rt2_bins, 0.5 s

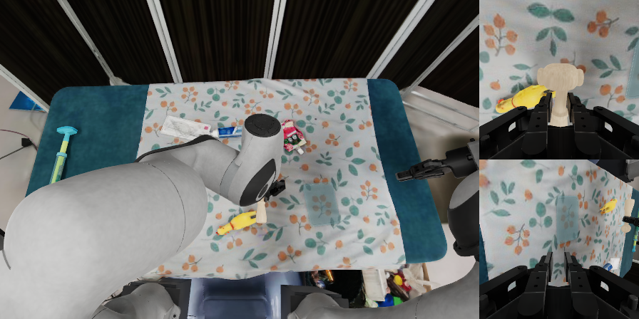R 400 -475 161, -8 70 -70, -7 70 71, 16. L 325 -62 123, -18 -7 -98, 9 -99 6, 20. Camera 141 -4 869, 37 1 -93, 5 -100 1

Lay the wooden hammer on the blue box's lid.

0 128 128 128 128 128 128 208 135 72 128 128 129 133 255
